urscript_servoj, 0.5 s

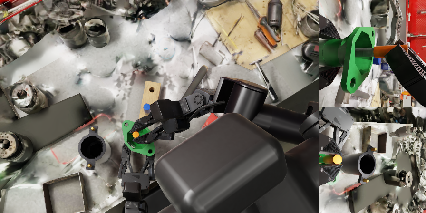R joints 5 -31 37 -137 9 50 46, 260 52 172, 14 75 -65, 98 -20 -2, 18. L joints 30 19 -25 -84 -1 -32 -1, 260 51 51, 81 -53 -26, -54 -84 0, 50. Camera 99 71 1203, 19 -11 -98, -49 -87 0
servoj([0.0871, -0.5407, 0.6448, -2.3847, 0.1557, 0.8768, 0.7963]) # right
rq_move(210) # right
servoj([0.5274, 0.3401, -0.4316, -1.4689, -0.0091, -0.5590, -0.0260]) # left
rq_move(132) # left

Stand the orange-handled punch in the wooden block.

servoj([-0.0130, -0.5309, 0.6249, -2.5711, 0.1519, 1.1286, 0.8916]) # right
rq_move(227) # right
rq_move(238) # left
